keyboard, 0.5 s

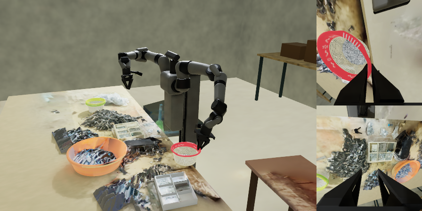R -212 557 1889, 9 98 -20, 31 -21 -93, 40. L 220 729 1328, -28 96 -5, 95 28 16, 9. Base. Camera 834, 0 34 94, 100 0 0

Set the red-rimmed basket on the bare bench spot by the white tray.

L> a2 f8 w1 x9
